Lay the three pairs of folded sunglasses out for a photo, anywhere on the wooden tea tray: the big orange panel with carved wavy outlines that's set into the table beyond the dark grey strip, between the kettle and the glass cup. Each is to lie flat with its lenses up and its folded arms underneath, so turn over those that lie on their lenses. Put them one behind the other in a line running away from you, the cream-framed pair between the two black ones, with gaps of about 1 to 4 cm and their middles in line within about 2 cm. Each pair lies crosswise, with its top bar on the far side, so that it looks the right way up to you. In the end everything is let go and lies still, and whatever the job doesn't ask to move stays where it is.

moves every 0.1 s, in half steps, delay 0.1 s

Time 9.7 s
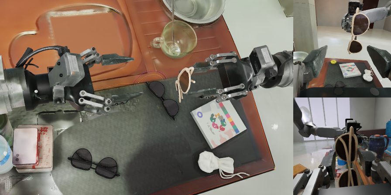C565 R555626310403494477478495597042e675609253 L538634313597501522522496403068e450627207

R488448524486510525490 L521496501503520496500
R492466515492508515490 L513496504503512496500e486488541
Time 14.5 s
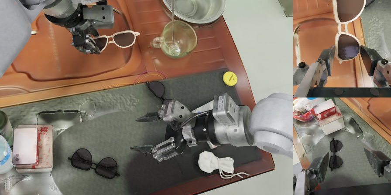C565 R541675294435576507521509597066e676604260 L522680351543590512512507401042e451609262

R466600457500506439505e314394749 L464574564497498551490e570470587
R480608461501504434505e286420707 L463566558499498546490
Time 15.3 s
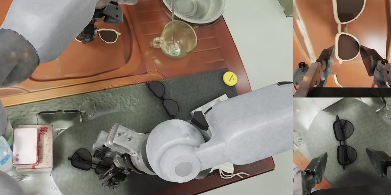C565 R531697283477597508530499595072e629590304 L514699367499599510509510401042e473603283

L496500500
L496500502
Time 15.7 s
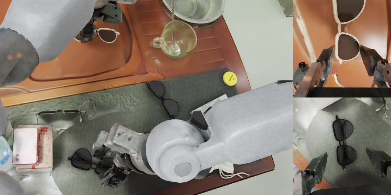C565 R531697283478597508530499595072e628589304 L513699367499599510509510401042e473603283

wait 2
R504514500 L498508501
R512528498501498502500 L498518501
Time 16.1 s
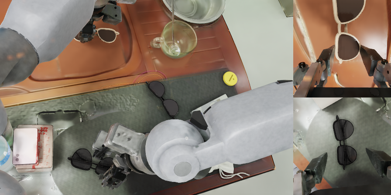C565 R531697283477597508530499595072e628589304 L513699367499599510509510401042e473603283

R524548494e492488506 L501530497
R532562492499498498500e484484508 L503540496
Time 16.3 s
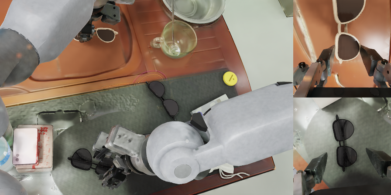C565 R532701282476597508530500595072e628589304 L513701368499599511509511401042e474604283

R525558500 L500540496
R516550501 L500538496
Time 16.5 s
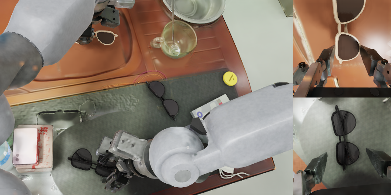C565 R534706282476597508529500596072e627588305 L513705368499599511509511401042e476605283

R506536499e474494507 L501532497
R504528498e470486511 L501526497
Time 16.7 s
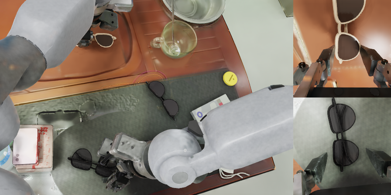C565 R535711282476597508529500596072e625589305 L513708368499599511509511401042e477606282

R505516504 L501518497
R505510502 L501514497
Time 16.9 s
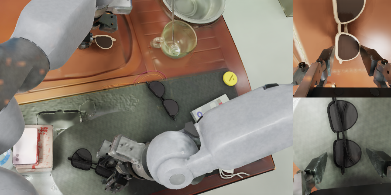C565 R535713282477597508529500596072e623588306 L513710368499599511509511401042e479607282

R502504499 L504508498
Re491492505 L504504498
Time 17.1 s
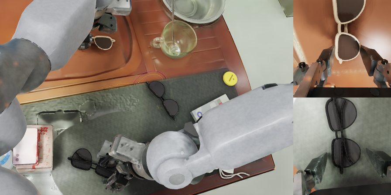C565 R536714282477597508529499596072e622588306 L513711367499599510509511401042e479607282

Re491492505 L504502498
L504502498
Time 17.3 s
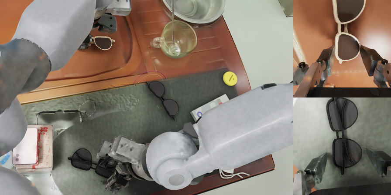C565 R535714282477597508529499596072e621588306 L513711367499599510509510401042e479607282

hold
hold
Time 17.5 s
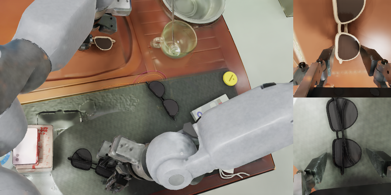C565 R535714282477597508529499596072e621587306 L513711367499599510509510401042e479607282

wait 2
R500500500500500500460 L500500500500500500514
R501500502500500500460 L500500500500500500512
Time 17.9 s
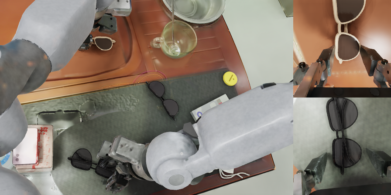C565 R535714282477597508529499596068e621587306 L513711367499599510509510401042e479607282

R500500500500500500460 L500500500502500499510
R501502497498500501460
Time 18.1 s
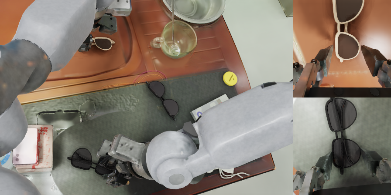C565 R535714282477597508529499596053e621587306 L513711367499599511509511401051e479607282

R501502497498500501460
R504502498499500498460
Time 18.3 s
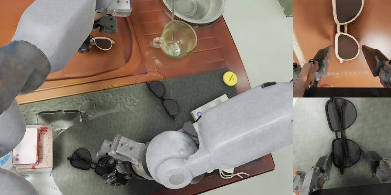C565 R535714282476597508529499596053e621587306 L513711367499599511509511401052e479608282

R504502498
R504484498 L499478498
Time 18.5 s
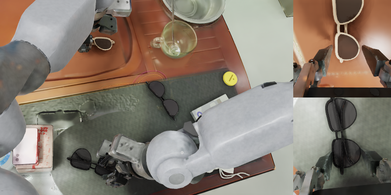C565 R535713282476597508529499596053e621587307 L513711367499599511509511401052e479608282

R504464498 L500456496
R499430507496504509490 L510426488510508493500
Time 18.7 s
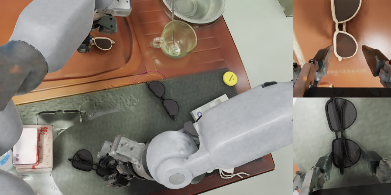C565 R536712281478597507529500596053e622586307 L513709366499599510510510401052e476607281

R497406515490510516490 L519408481518518486500
R507408526483520524490e589426497 L527416466526528480500
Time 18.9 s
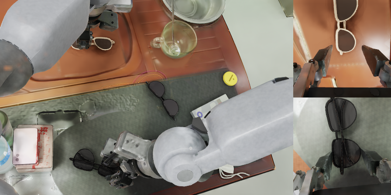C565 R537706281475597504530504595053e626582307 L512701365502599514507514401052e469606279

R507416530480524531490e606434483 L541428458532534474500
R520426535478526532490 L539438450533536472506
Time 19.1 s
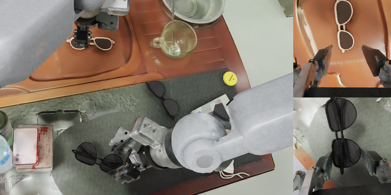C565 R537697283466594499537514592053e636575306 L514693363511596524499524403052e458606271

R518428534476528533490 L538436453533536472506e422512399
R516428535476528533490 L537436454533534472507e433506402
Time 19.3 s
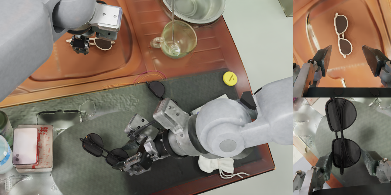C565 R539690285455589494542527586053e647571303 L518687358524591533490536407055e449606261

R516428535478528532490 L534438453533534472505
R518428534478528532490 L531438452531534473505
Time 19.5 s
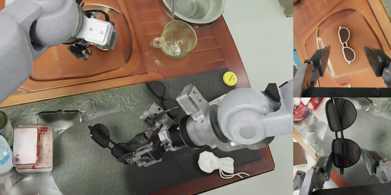C565 R540683287444583491547540579053e658569297 L521681354538584539483548414058e442607252

R515428533476528533490 L529438451531532473500
R516428535476528533490 L528438454531532473500
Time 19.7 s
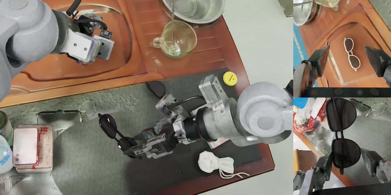C565 R542676290434575490548552570053e666567291 L524674350551574543478560423061e436605244

R518432538476528531490e567506429 L525442453531532473500
R519434537476528531490e560510430 L523442454531532473505
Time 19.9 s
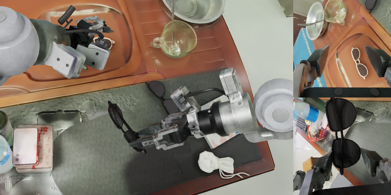C565 R543669292425565490548564560053e673567285 L527667346564563544476571433062e432603237

R519434535476530533490 L521446453530532475505
R520434535478528532490 L520446456530532475506
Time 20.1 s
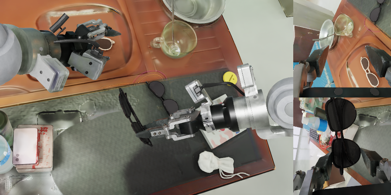C565 R544662295417555492545575549053e679568278 L530661341575551543476580446064e430601233

R521436532477528530490 L519446459529530474500
R519436533476528531490 L517446459529530474505
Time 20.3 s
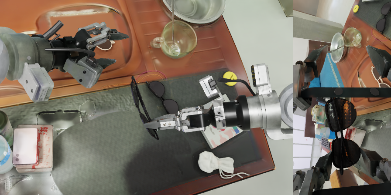C565 R546655298411545496540584537053e683568273 L533654336584538538479588458067e429601230

R520434530476526531490 L517446459531530473500
R520436530477526530490 L519444463531530473505
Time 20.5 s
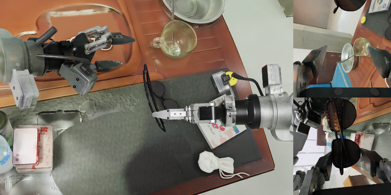C565 R548648300406534501533591525053e685568268 L536648332591525532484594471070e429600231

R520436530477526530490e522508457 L517448455531534477500e483402592
R517444523480522526490e518508461 L514454457528532481500e500438577
